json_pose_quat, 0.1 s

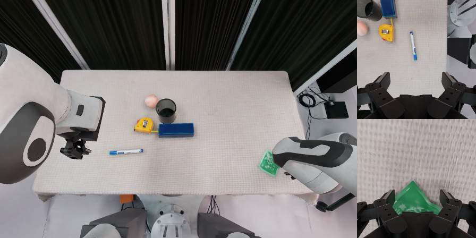R 342 -454 29, 0 1 -100, -98 -17 0, 75. L 332 242 323, 1 -1 -100, -100 1 -1, 85. Camera 198 1 840, 36 0 -93, 6 -100 2
{"right": {"position": [0.342, -0.454, 0.029], "rotation": [0.003, -0.766, 0.643, 0.002], "gripper": 0.075}, "left": {"position": [0.332, 0.242, 0.323], "rotation": [0.002, -0.703, 0.711, -0.007], "gripper": 0.085}}

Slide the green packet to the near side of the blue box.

{"right": {"position": [0.351, -0.461, 0.008], "rotation": [-0.002, -0.767, 0.642, -0.003]}}
